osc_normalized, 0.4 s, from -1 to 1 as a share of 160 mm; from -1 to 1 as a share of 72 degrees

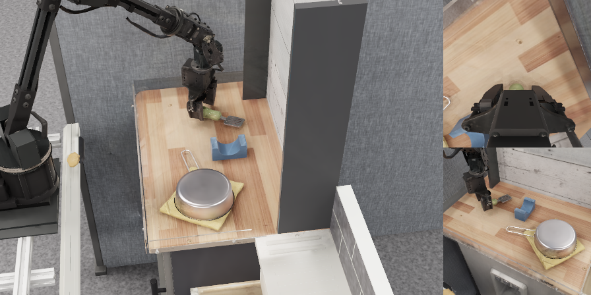R 309 152 20, 0 0 -100, 52 85 0, 41. Camera 203 -828 837, 10 72 -68, 99 -15 0

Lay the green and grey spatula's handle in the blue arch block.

[0.000, -0.005, -0.028, -0.006, -0.002, 0.004, -0.03]
